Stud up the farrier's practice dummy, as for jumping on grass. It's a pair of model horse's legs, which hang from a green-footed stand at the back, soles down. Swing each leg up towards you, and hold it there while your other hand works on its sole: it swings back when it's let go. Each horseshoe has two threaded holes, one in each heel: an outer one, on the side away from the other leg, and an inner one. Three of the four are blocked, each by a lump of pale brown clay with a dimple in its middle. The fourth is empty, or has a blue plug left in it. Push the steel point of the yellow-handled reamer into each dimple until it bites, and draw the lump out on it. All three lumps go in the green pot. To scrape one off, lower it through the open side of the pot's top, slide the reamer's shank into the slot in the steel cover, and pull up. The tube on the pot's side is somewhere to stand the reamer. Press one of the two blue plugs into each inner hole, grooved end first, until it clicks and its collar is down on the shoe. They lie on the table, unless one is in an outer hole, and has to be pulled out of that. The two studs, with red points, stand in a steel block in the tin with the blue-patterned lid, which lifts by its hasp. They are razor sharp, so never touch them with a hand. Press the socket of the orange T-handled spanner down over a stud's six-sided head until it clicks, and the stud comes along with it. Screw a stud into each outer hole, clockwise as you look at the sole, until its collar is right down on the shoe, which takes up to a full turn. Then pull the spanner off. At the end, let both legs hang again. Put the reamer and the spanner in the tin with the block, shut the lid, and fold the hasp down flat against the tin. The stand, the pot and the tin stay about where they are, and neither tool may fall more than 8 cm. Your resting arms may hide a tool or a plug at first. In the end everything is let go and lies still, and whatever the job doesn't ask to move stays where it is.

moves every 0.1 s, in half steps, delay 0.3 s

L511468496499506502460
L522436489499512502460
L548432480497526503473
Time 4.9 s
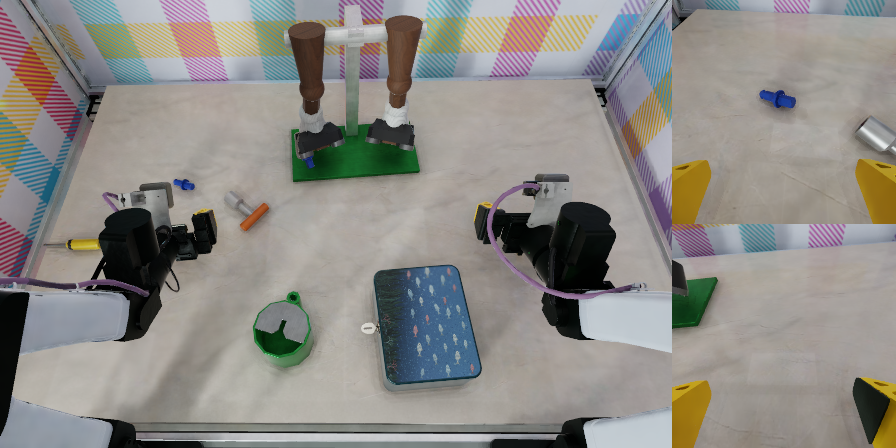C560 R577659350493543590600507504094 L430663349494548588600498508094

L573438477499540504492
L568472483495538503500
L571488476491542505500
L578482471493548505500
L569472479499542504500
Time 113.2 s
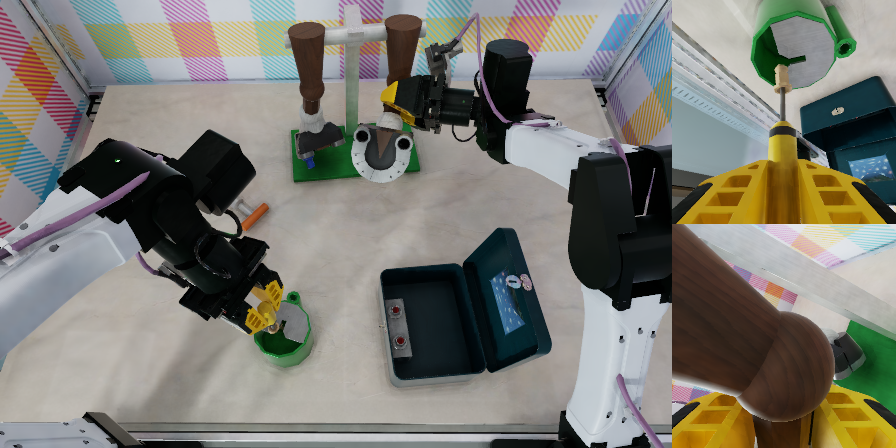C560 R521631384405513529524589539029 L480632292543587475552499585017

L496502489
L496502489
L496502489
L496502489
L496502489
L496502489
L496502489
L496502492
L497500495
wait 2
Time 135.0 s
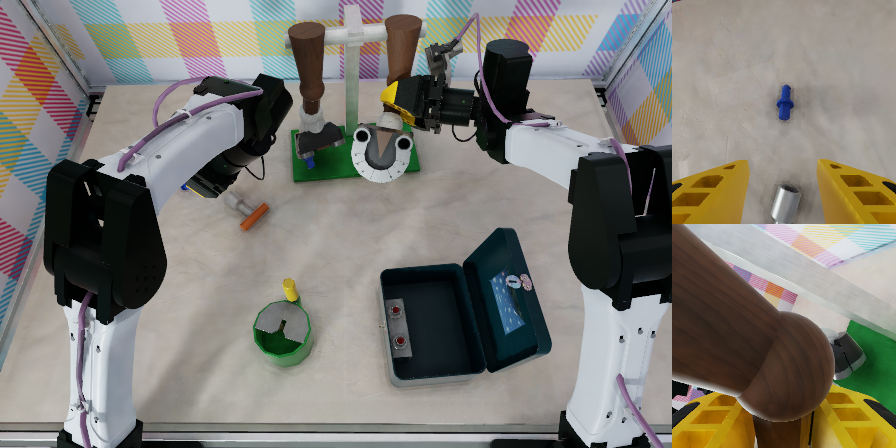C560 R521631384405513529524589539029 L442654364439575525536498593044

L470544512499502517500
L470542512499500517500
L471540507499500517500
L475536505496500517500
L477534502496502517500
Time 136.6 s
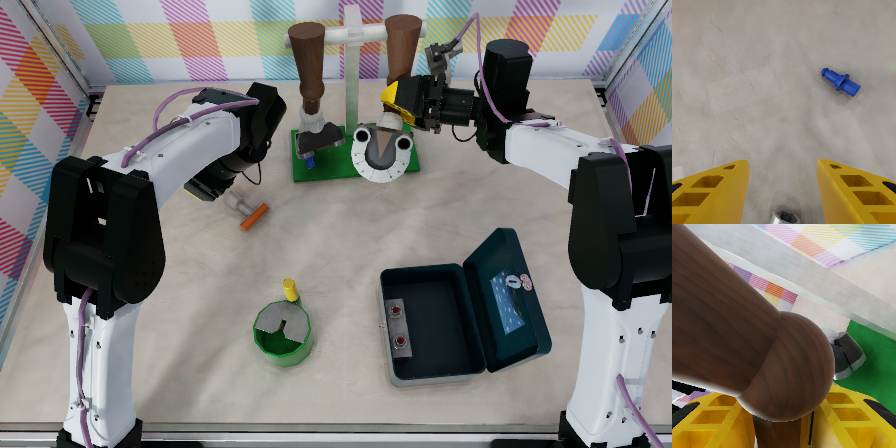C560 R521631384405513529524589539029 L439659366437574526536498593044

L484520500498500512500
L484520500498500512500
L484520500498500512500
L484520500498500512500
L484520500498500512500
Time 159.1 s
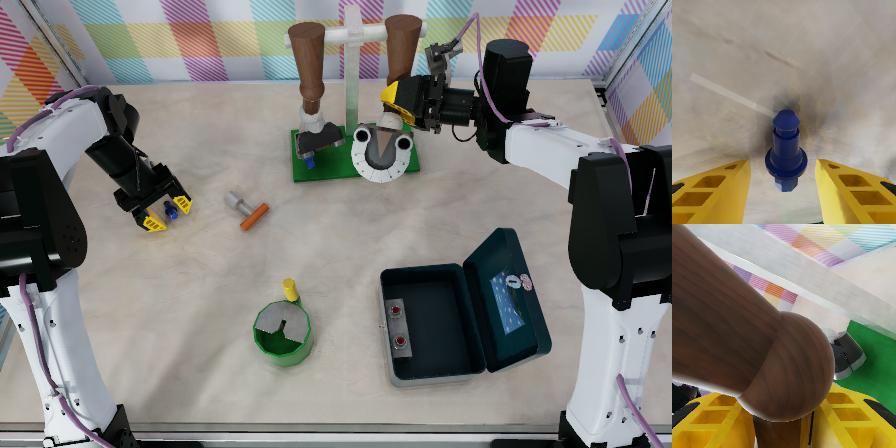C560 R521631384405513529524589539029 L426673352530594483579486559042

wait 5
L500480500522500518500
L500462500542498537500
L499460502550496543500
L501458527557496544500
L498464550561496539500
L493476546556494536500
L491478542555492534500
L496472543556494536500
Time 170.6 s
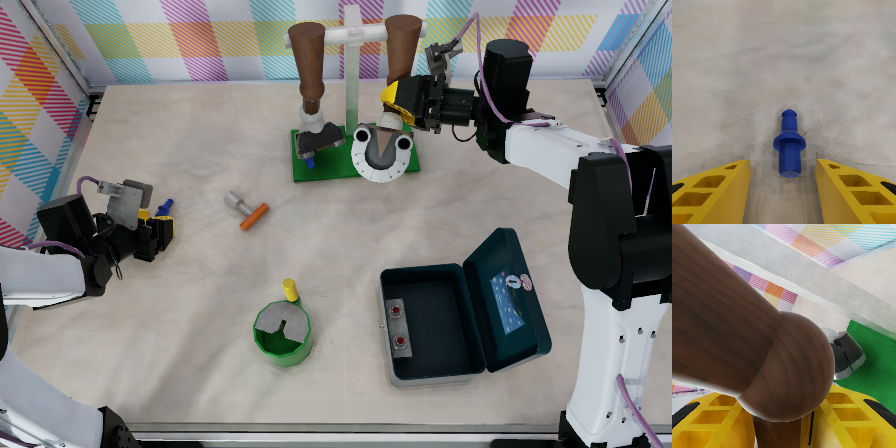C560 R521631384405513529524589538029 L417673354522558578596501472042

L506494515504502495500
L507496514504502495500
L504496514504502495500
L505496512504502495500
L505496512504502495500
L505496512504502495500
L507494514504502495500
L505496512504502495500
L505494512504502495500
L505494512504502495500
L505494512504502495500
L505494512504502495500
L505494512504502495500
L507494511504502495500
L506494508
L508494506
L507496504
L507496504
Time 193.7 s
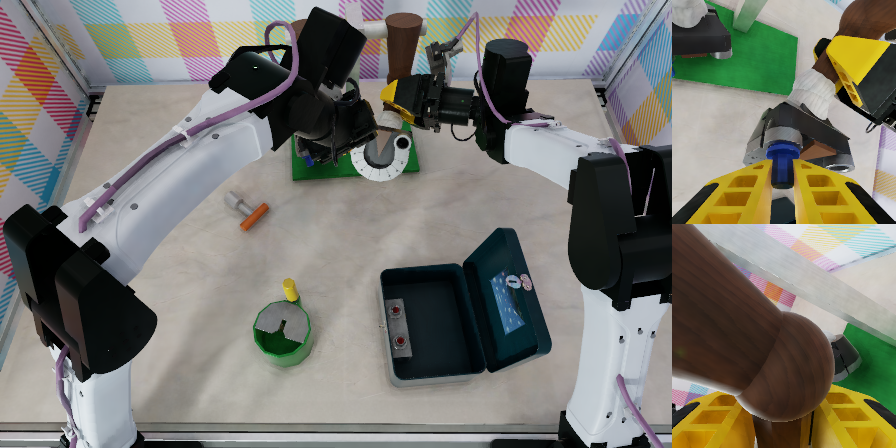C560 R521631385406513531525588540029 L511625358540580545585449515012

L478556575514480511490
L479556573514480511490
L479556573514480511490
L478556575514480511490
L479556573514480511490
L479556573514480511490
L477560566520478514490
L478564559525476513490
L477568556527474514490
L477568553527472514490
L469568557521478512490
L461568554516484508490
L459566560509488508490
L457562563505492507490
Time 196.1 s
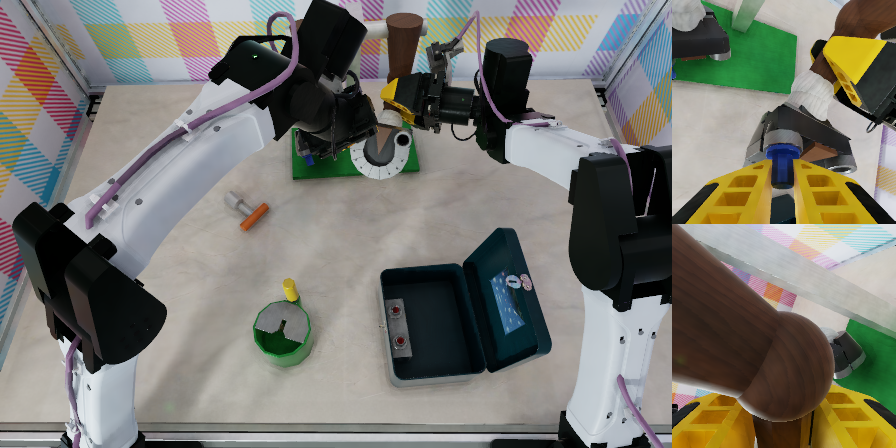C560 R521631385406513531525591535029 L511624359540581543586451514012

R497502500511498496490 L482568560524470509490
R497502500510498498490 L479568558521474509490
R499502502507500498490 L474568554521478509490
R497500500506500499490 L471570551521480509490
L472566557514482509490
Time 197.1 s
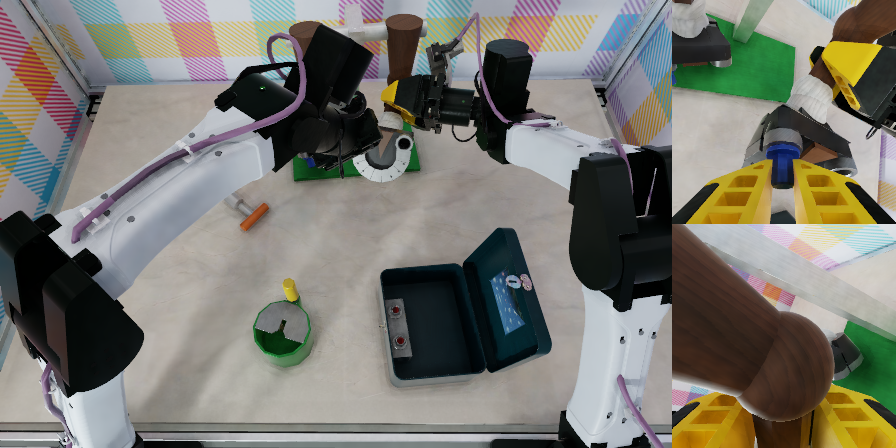C560 R521632385406514531526589538029 L512626358538576552585449514012

L469558563505482509490
L471558564506482508490
L471558564506482508490
L471558561506482508490
L471558561506482508490
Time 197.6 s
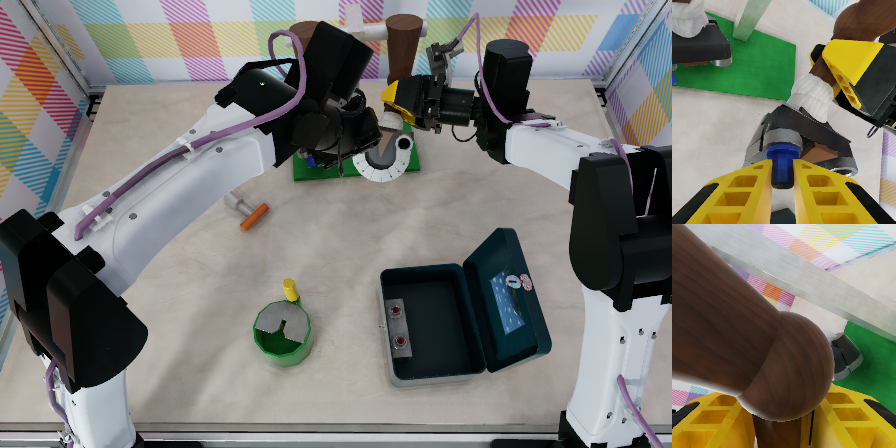C560 R521632385406514531526589539029 L512626358538577551585449513012

L476544548505486507490
L483530533503490505490
L488516518503494503490
L493502505502498501490
L492504506502498501529
L492504506502496501529
L492506506502496501521
R499502502510498498490 L496506505
R499502502511498496490 L499506502
R499502502511498496490 L499506502
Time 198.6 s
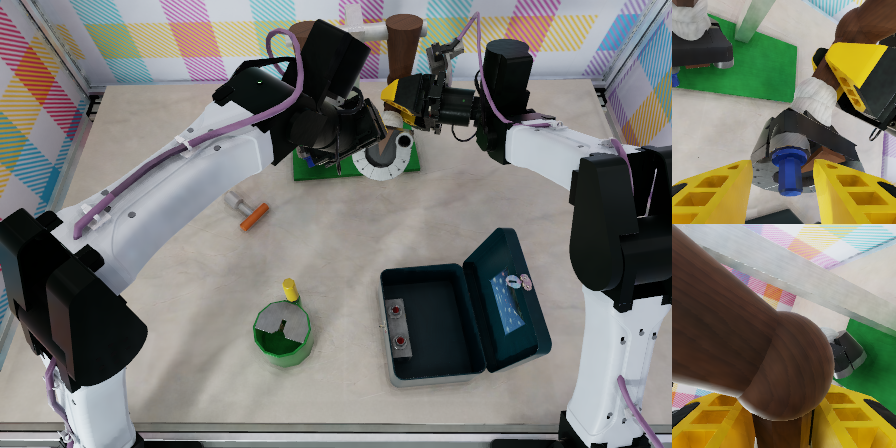C560 R521631385406513531524591535029 L511626359538577551585449513039

R499502502511498496490 L499506502
R499502502511498496490 L499504502
R499502502511498496490 L493492486
R500502503511498496490 L486478470
R499502502511498496490 L480464455
R499502502511498496490 L474448440
R499502502510498498490 L473446447
R499502502510498498490 L481454456
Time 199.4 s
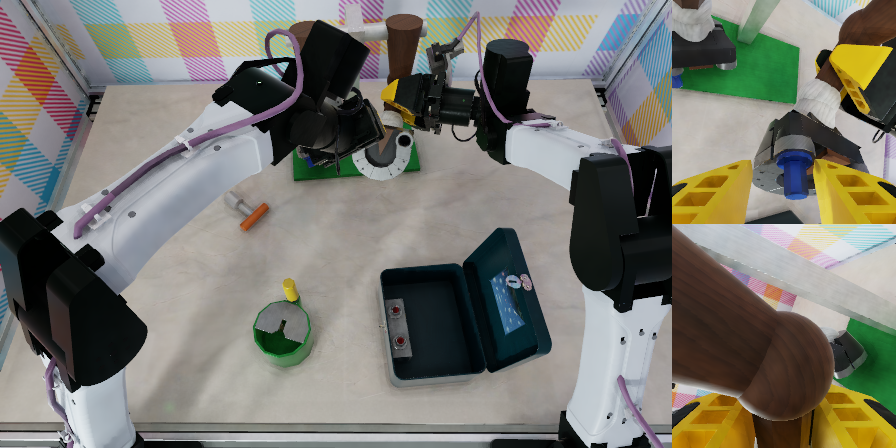C560 R521631385406513531524591535029 L510626359537578551586450514040

R500502500510498498490 L491472467
R499502502510498498490 L494488472
R499502502510498498490 L496490473
R499502502510498498490 L496488473
R499502502510498498490 L497488475
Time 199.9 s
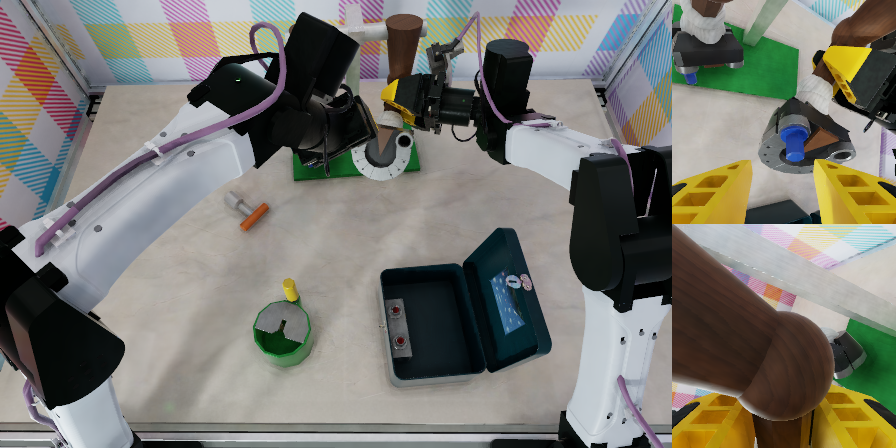C560 R521631385406514531525590535029 L507621355537577552586450514040

R500502500510498498490 L497488475
R499502502510498498490 L497488475
R499502502510498498490 L497488475
R499502502510498498490 L497486475
R499502502510498498490 L497486475
R500502500510498498490 L496484479
R499502502510498498490 L495482483
R499502502508498496490 L494480485
R500502500510498498490 L494480485
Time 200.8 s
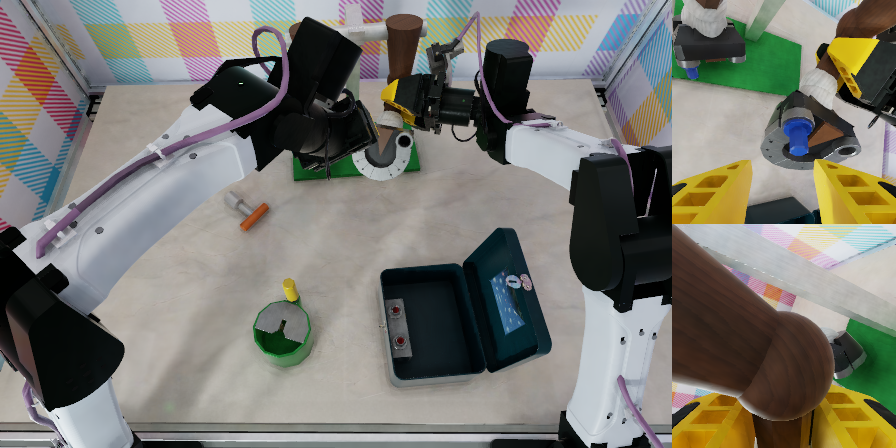C560 R521631385406514531525590535029 L507622354536578551586451514040

R499502502510498498490 L494480485
R499502502508498496490 L495480483
R499502502508498496490 L495480483
R499502502510498498490 L494480485
R499502502508498496490 L494480485
R500502500508498496490 L495480483
R499502502508498496490 L494480485
R499502502508498496490 L495480483
R500502500508498496490 L494480485
R499502502508498496490 L485476467503496500540
R499502502508498496490 L474472450502490504540
R499502502507498498490 L458492453504480514534
R500502500507498498490 L447512467508470522515
R500502500507498498490 L431538483510460532507
R499502502507498498490 L421550492512456536500
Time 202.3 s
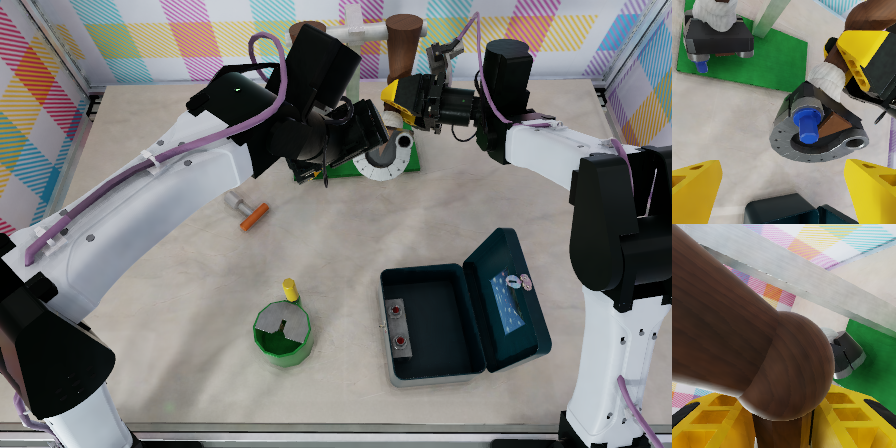C560 R521631385406514531525590536029 L506622350533579552587453516083

R499502502507498498490 L416548498515454535500
R499502502507498498490 L413540502518454535500
R500502500507498498490 L417536504521454535500
R500502500507498498490 L419536504521454535500
R499502502507498498490 L425546500519454536500
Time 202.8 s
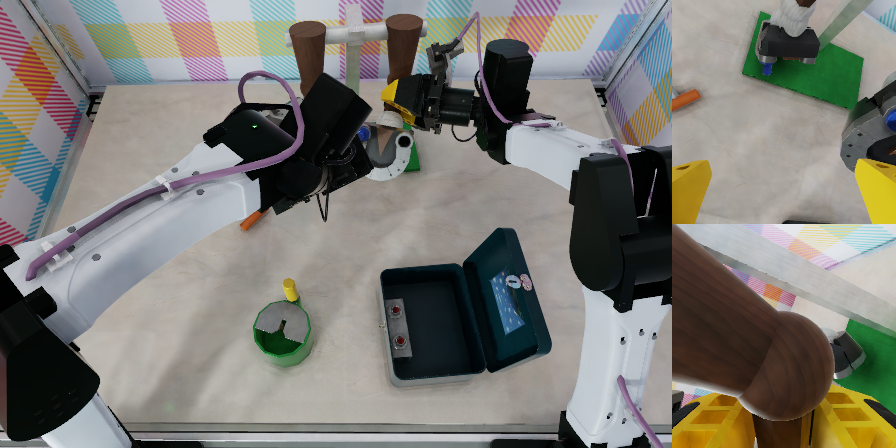C560 R521631385406514531525590536029 L494632347504581558590472533094

R500502500507498498490 L427560497517452540500
R500502500507498498490 L434578490513452541500
R499502502507498498490 L433586481510452544500
R500502500507498498490 L440586472512454546500
R500502500507498498490 L447580467513456547500
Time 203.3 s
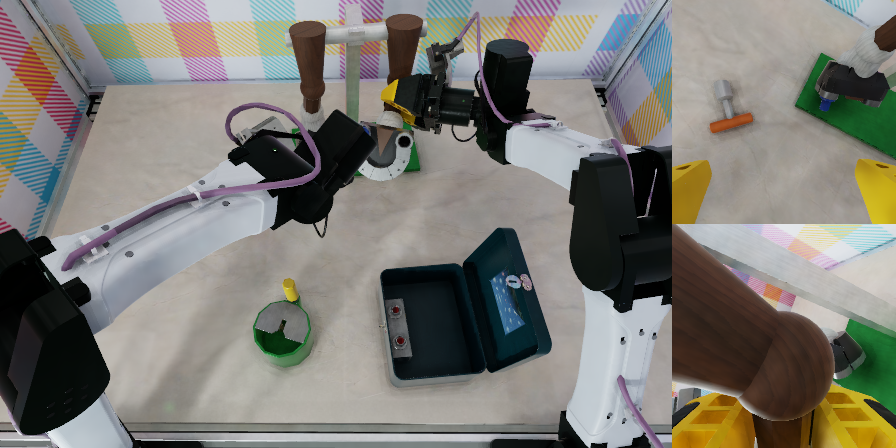C560 R521631385406514531525590536029 L482640348473572564583484553094

R500502500507498498490 L459552471512468539500
R500502500507498498490 L466532482513476531500
R500502500507498498490 L469514493515482523500
R500500500507498498490 L473514498514486521500
R500500500506498499490 L477514497509492520500
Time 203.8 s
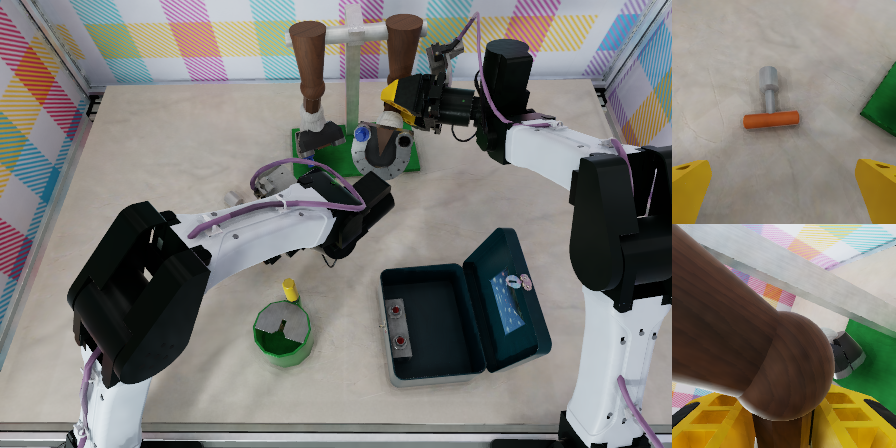C560 R521631385406514531525590536029 L475659344444561556570499572094

L474512500503496518500
L475506503503498515500
L473508504501498514500
L473514504500498513500
L469518503499498514500
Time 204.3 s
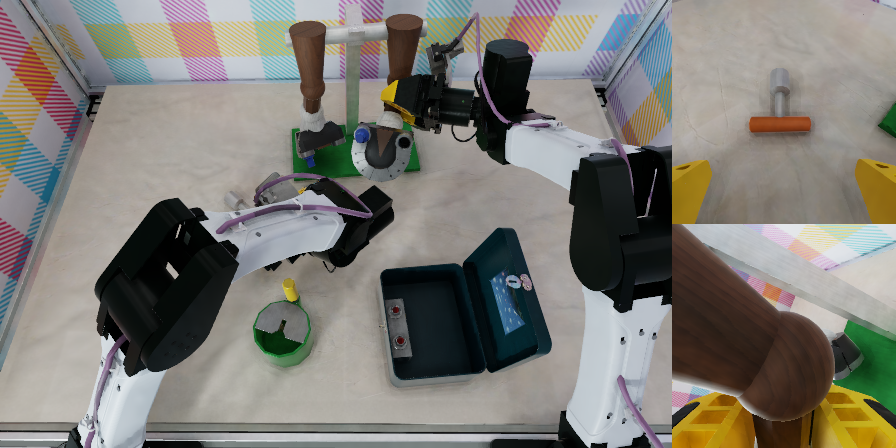C560 R521632385406514532526589537029 L473662345437555555565498576094

L466522503497500516500
L467524502496500517500
L473520501495500516500
L477514499496500515500
L477512497496502515500
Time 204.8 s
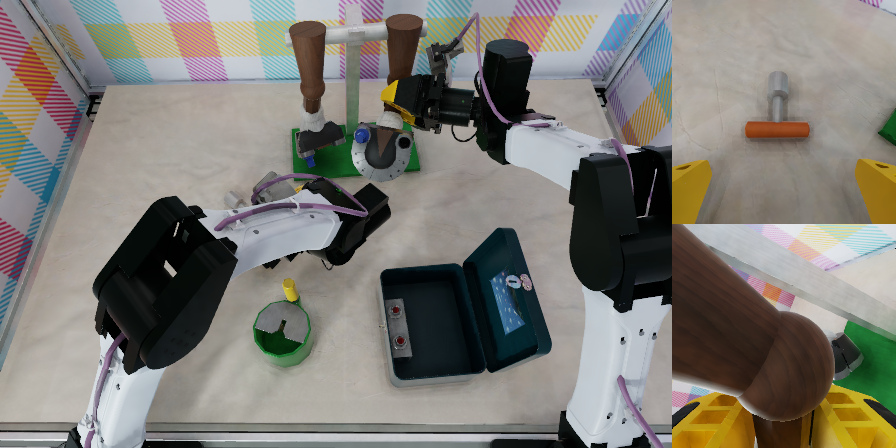C560 R521632385406514532526589538029 L471663346437554556564496576094

L478510495496502515500
L478510495495500516500
L478506495496500515500
L478506495496500515500
L478506495496500515500
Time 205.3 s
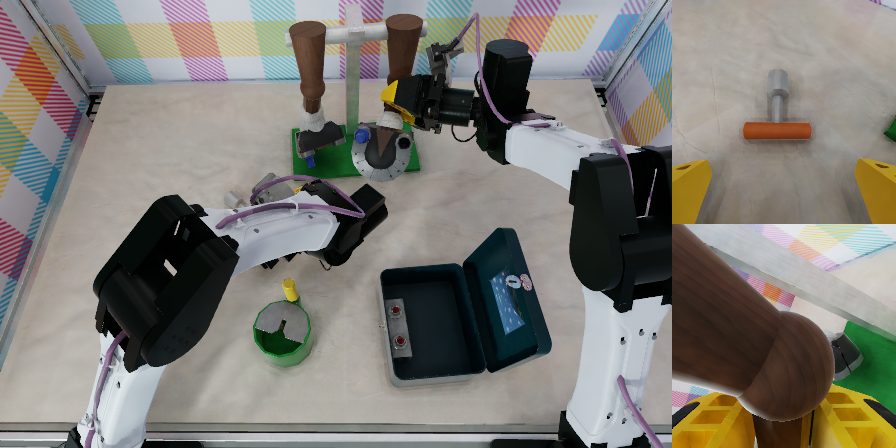C560 R521632385406514532526589538029 L471665347437554556565496576094

L478506495496500515500
L478506495496500515500
L481506495496500515500
L485506493496500512500
L489504494495500509500
L491502492496500507500
L491502492495500506500
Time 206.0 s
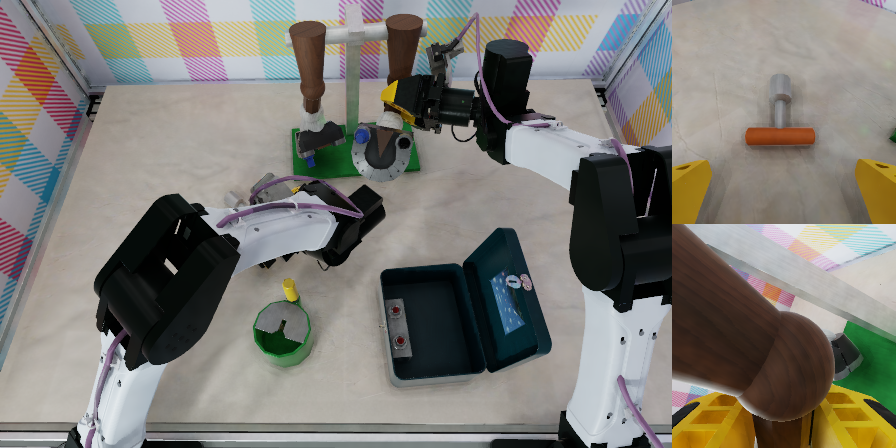C560 R521632385406514532526589538029 L469665347435552556565498576094

L491502492495500506500
L492502491495500506500
L492502491495500506500
L491502492495500506500
L491502492495500506500
L492502491495500506500
L492502491495500506500
L494502492496500505500
L492502491495500506500
L492502491495500506500
L492502494496500505500
L482512503496500505500
L471522513496500505500
L465528523
L472526528
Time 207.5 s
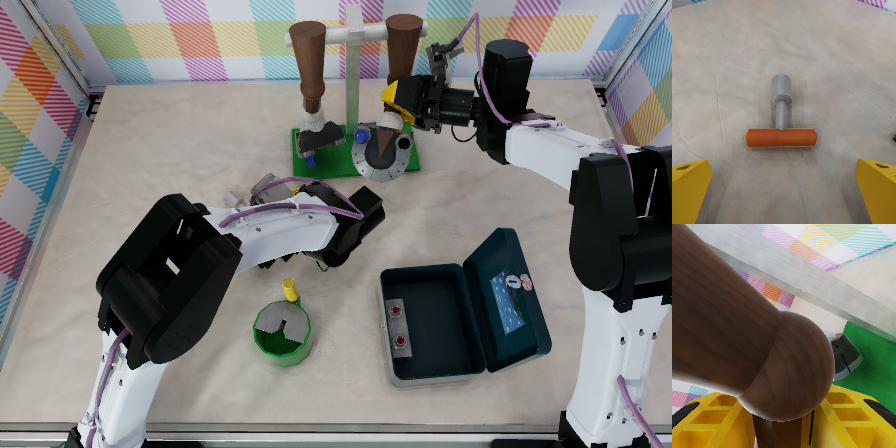C560 R521632385406514532526589538029 L469665347435551556565499576094

L487520525
L494520521
L497518516
L494518513
L497514510
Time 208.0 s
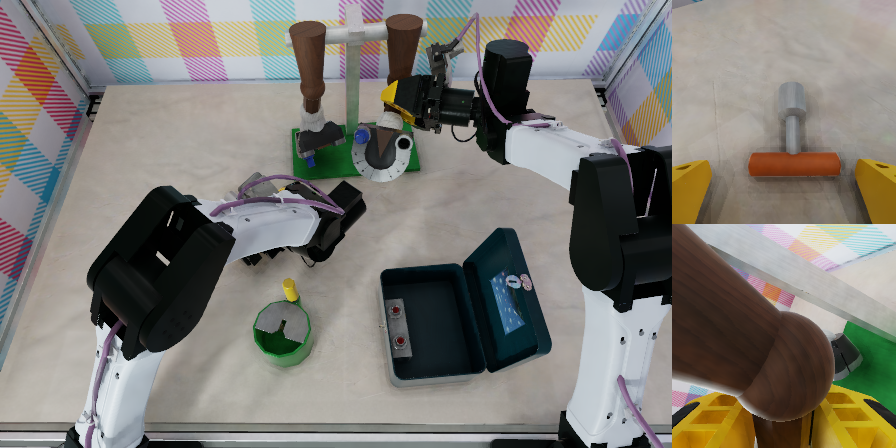C560 R521632385406514532526589539029 L462669351433551554564502577094

L497512510
L495514509
L492516509
L492516509
L496512507
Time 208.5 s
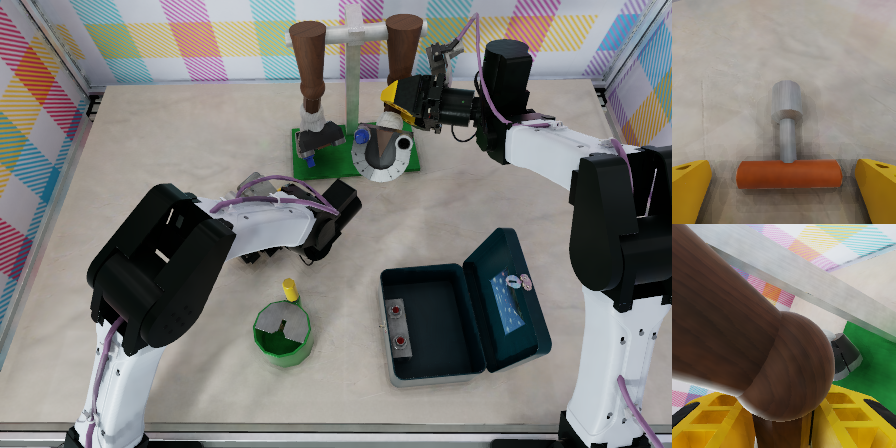C560 R521632385406514532526588539029 L461672353434551555565501576094

L499510504
L502508501
L500508500
L500510500
L500510500
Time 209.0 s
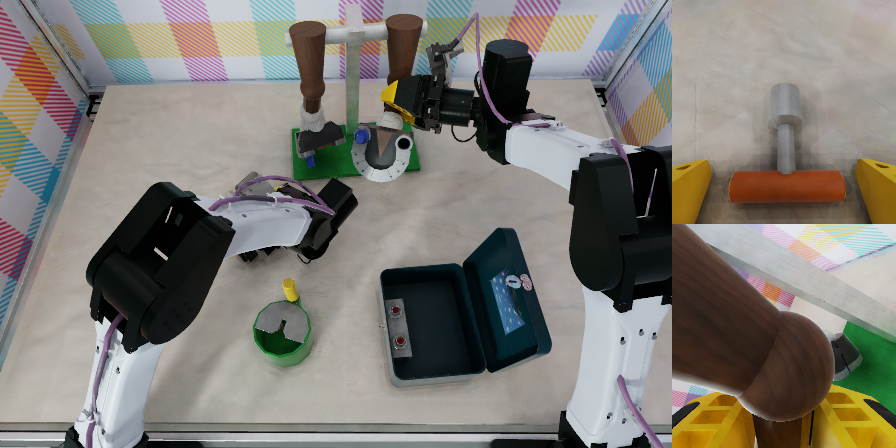C560 R521632385406514532526588539029 L460673354434550556565501576094

L500508500
L501510498
L501508498
L500508500
L500510497
L501510498
L501508498
L501508498
L501508498
L501510498
L501510498
L501508498
L501508498
L500510497
L501508498
L501508498
L501508498
L501508498
L501508498
L501508498
L500508497
L500508497
L500508497
L500508497
L500508497
L500508497
L500508497
L500508497
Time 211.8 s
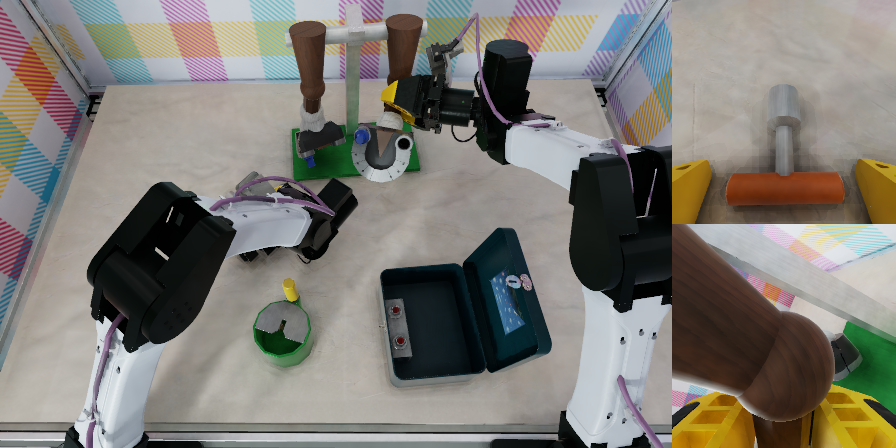C560 R521632385406514532526588539029 L460673354434549556565500576094

L500508497
L500508497
L501508496
L500506497
L500506497
L500506497
L500508497
L501506496
L500506497
L500506497
L500506497
L500508497496502499460
L500506497496502499460
L501506496496500499460
L501508496496500499460
L501506496496500499460
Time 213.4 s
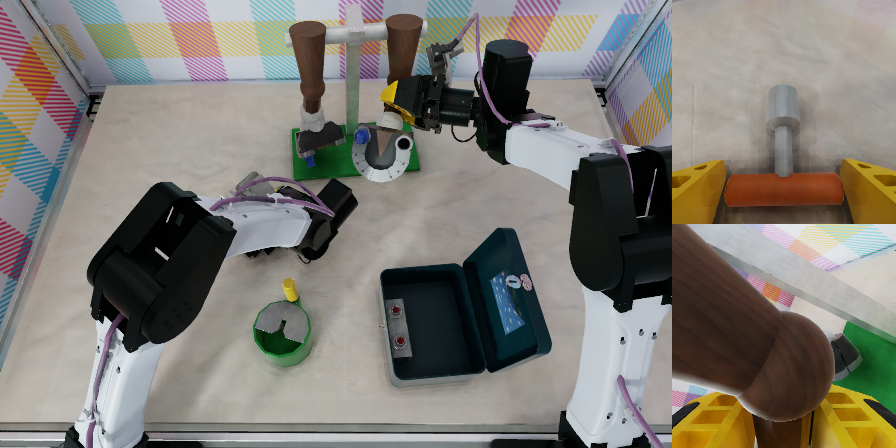C560 R521632385406514532526588539029 L460673355434549557565500576069

L501506496496500499460
L501506496
L501508496
L501506496
L501506496
L501508496
L501508496
L501506496
L501506496
L501478496
L501448496
L499428494495500493490
L498408496493498489490
L494406498494492472490
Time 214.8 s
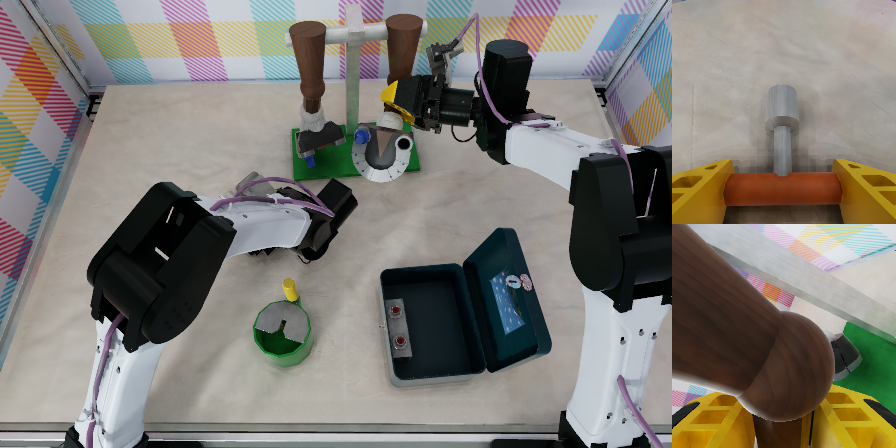C560 R521632385406514532526588539029 L460673355433549557565500576063

L492404506500488459490
L492408509503484448490
L495414509504482444490
L499422507503482443490
L502426507504480441490
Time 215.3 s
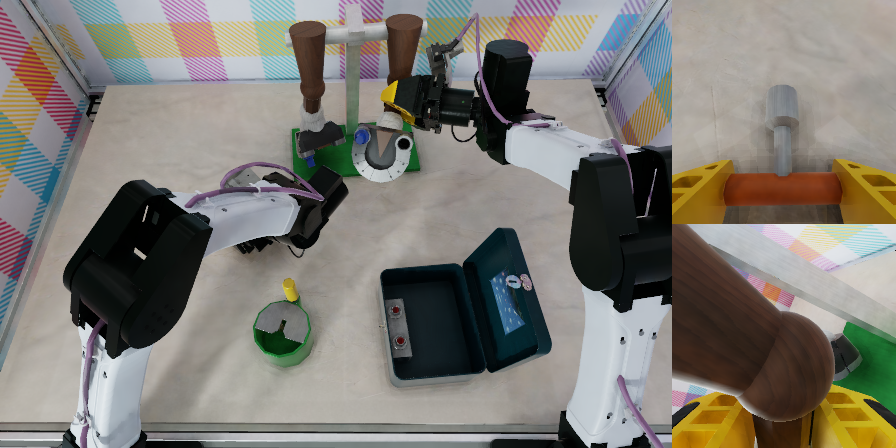C560 R521632385406514532526588539029 L457669352437561548562503578063

L505426507504480441490
L506424508505478440490
L510422510505478440490
L508422512505478440490
L510422513505478440490
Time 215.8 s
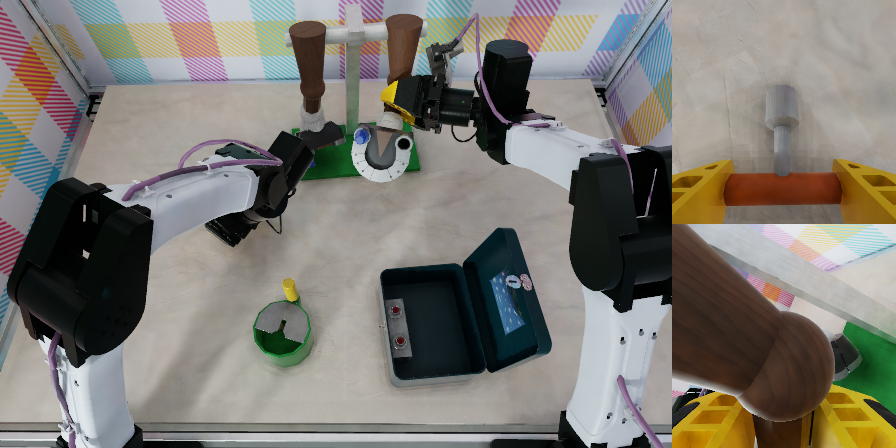C560 R521632385406514532526588539029 L453667352453581536551492586063

L511422512504478439490
L514424511503478440490
L515428510500478440490
L515430510498480439490
L518432510498480439490
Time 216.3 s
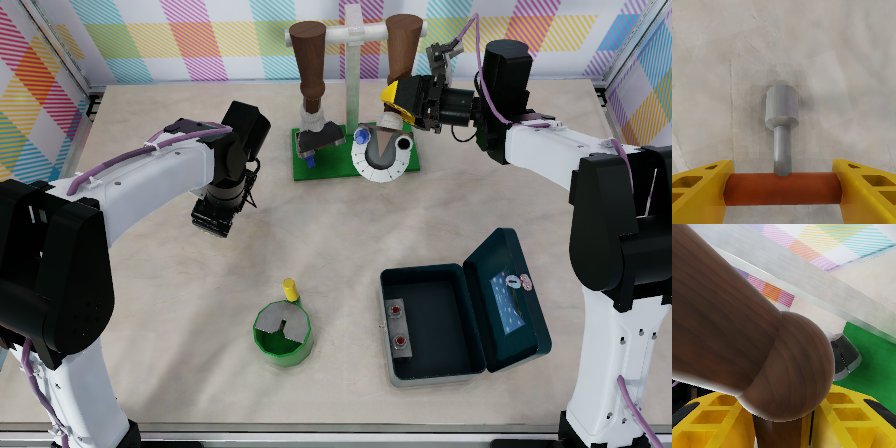C560 R521632385406514532526588539029 L450665353476594525533484593063

L520434511495480439490
L521436512495480439490
L523438513493480440490
L521446515491480441490
L520452516488480441490
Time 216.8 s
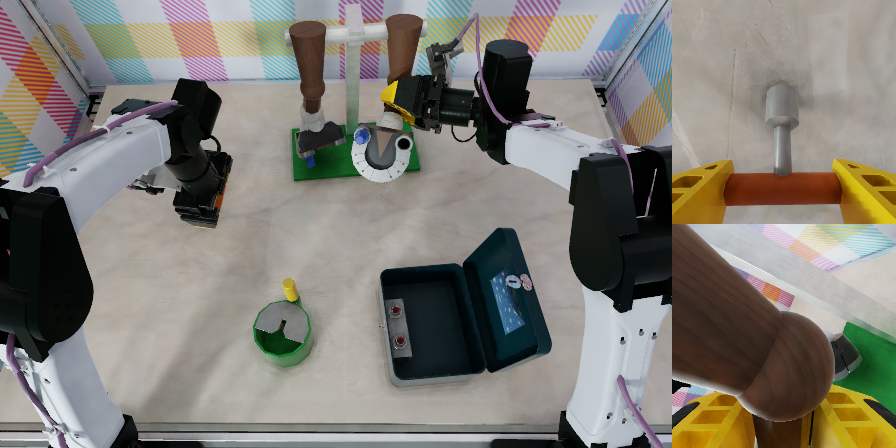C560 R521632385406514532526588539029 L448662354503599517514483598063

L520456516487482443490
L520454519487482443490
L519450521488482441490
L520456516489484447490
L520462514491486454490
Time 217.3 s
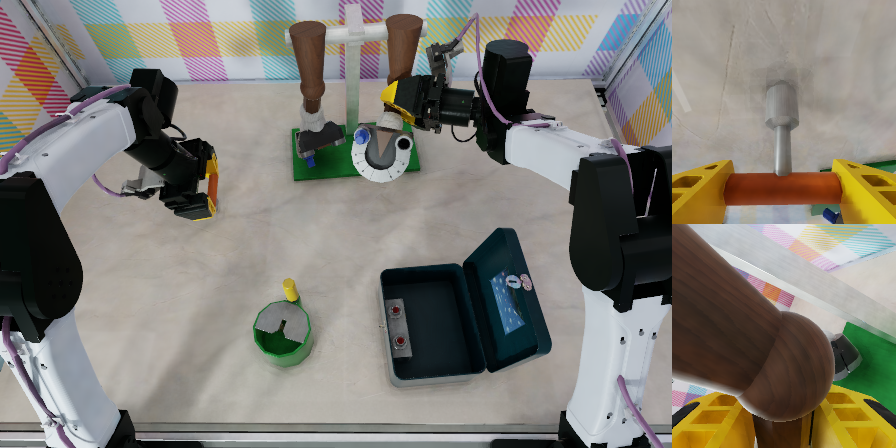C560 R521632385406514532526588539029 L447660357532594510496490599063

L524468509495490465490
L525472507497494475490
L525480507500496482490
L521486506500496487490
L516490508500496490490
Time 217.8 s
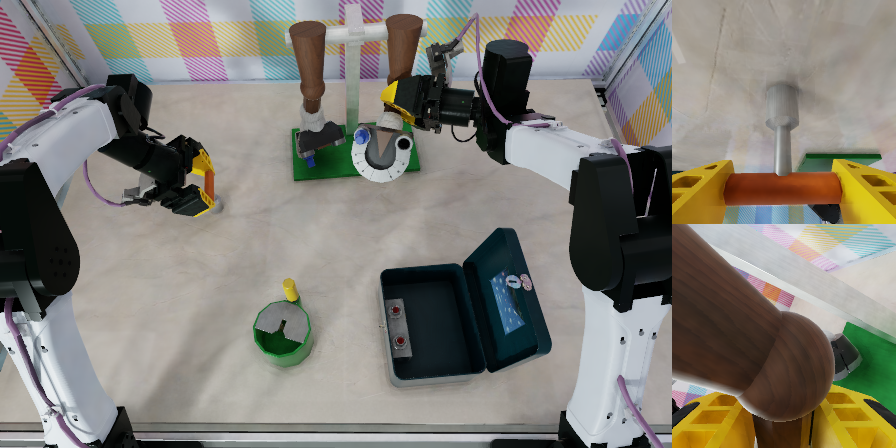C560 R521632385406514532526588539029 L446661359552585507486500599063

L515496507502496491490
L515502507501498493490
L513508506501498493490
L512510504
L513508503
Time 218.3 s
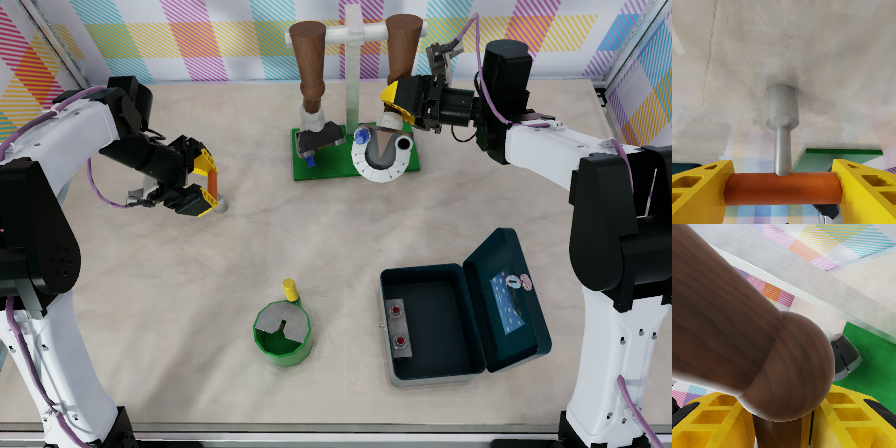C560 R521632385406514532526588539029 L447661360556583507486501599063

L512508502
L510510503
L510510503
L510510503
L510510503
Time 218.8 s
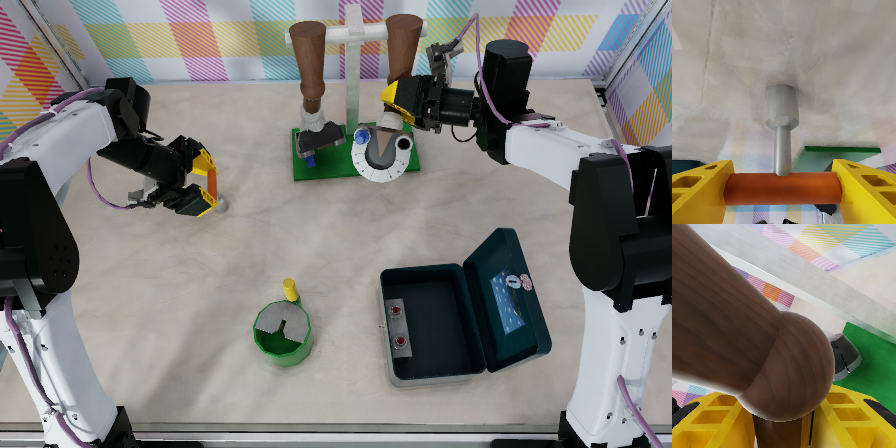C560 R521632385406514532526588539029 L447661360557581508485501599063

L509510502
L510510503
L510510503
L510510503
L510510503
L510510503
L506506502
L502504501
L502504501500498500532
L507504501500498500532
L506504502500498500526
L506490505
L505482509
L505480509
L506480508
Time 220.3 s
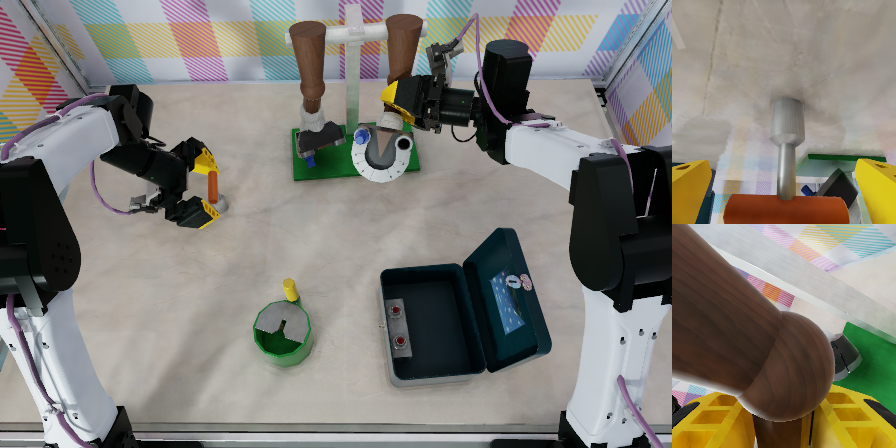C560 R521632385406514532526588539029 L447664359558581506485503599094

L506480508
L506480508
L506480508
L506480508
L505480507
L502480507
L502482507
L502480507
L502480507
L502480507
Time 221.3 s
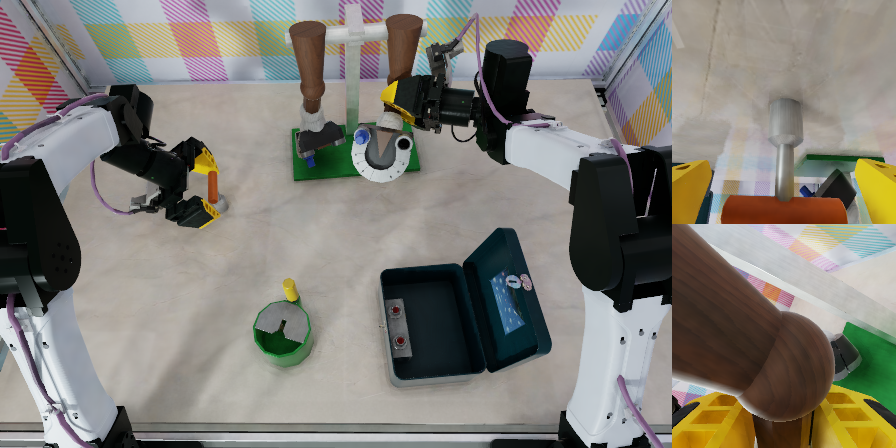C560 R521632385406514532526588539029 L447664359558582507484503599094

L502480507
L502480507
L502482507
L502482507
L502482507
L502482507
L502482507
L502482507
L502484507
L502484504
L502490501
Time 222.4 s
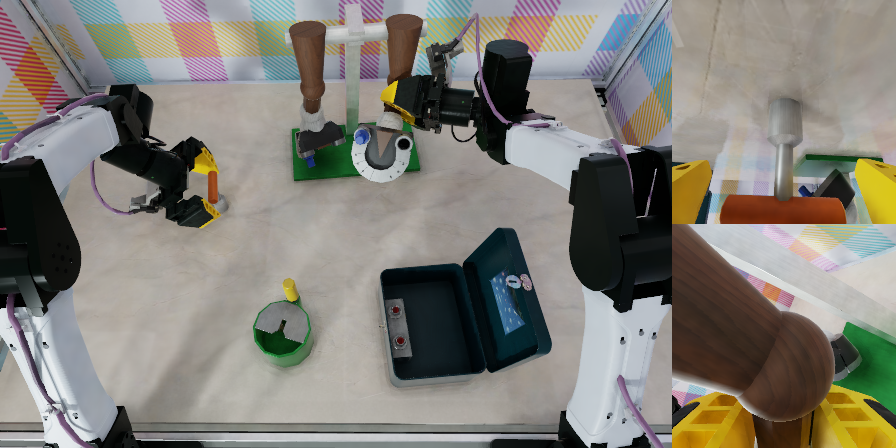C560 R521632385406514532526588539029 L447664359557582507484503599094

L502494501
hold
hold
hold
hold
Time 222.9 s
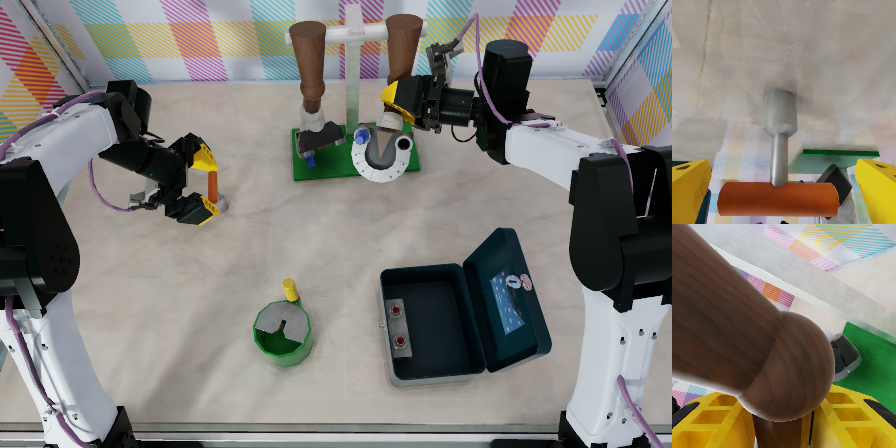C560 R521632385406514532526588539029 L447662360557581509484501599094

L500498500498502512500
L498498499497502523500
L498498496493502533500
L496504486488500537500
L490508481486498540500
L484512479483496543500
L481514479483496543500
L481516479482496544500
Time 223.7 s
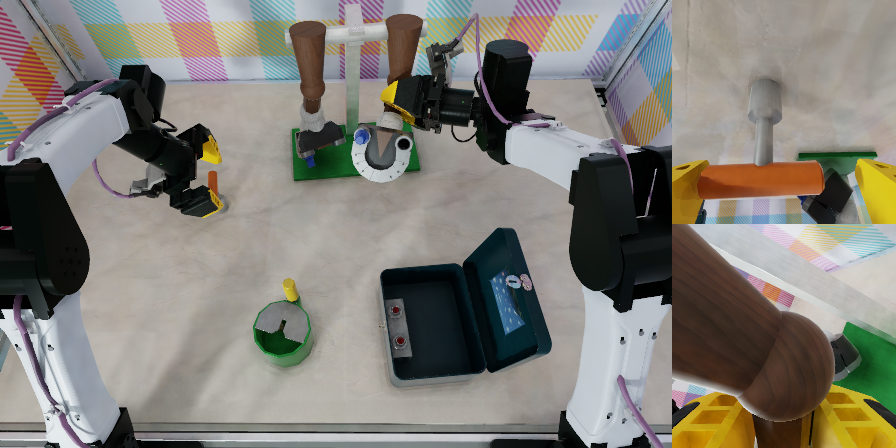C560 R521632385406514532526588539029 L449660362545589510486496599094

L479522478479496545500
L478530477478496546500
L477542474475494547500
L476554470471494548500
L473556470472494537500
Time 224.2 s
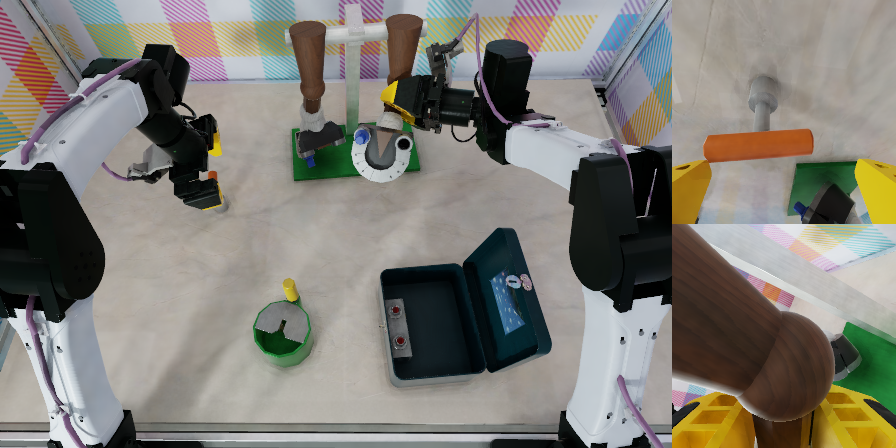C560 R521632385406514532526588539029 L449655363523597510487493599094

L473552473476496527500
L472546474478496518500
L476546478481498513500
L480546481481498510500
L481548479481498510500
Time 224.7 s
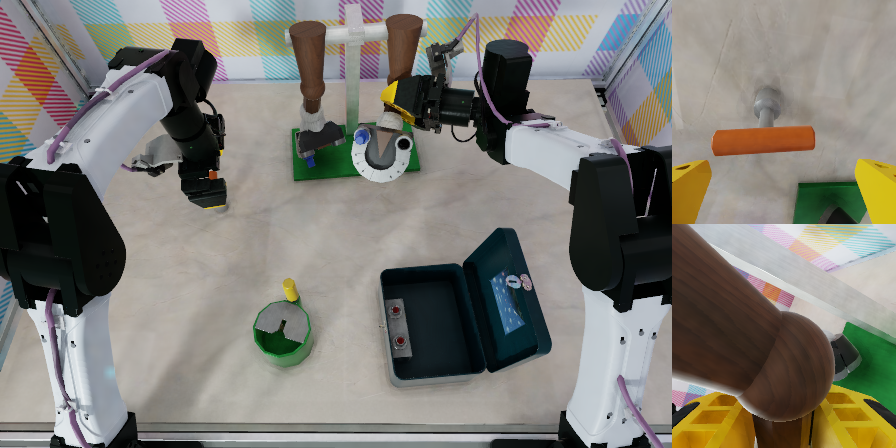C560 R521632385406514532526588539029 L449655362505600507487494599094

L482548480481498510500
L484548479481498508500
L484548479481498508500
L484548479481498508500
L484548479481498508500
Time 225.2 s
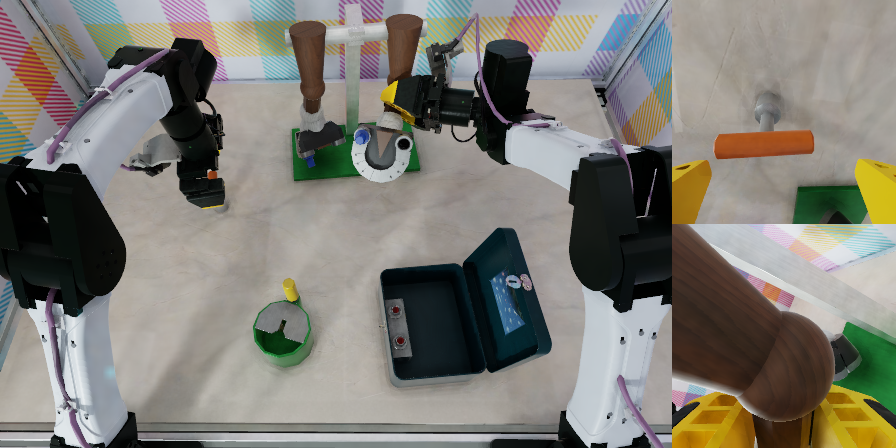C560 R521632385406514532526588539029 L448655362504600507486494599094

L484548479481498508500
L484546479481500508500
L485542480484500507500
L490530484488500505500
L492518488491500505500
L493518486492500504500
L492516488492500504500
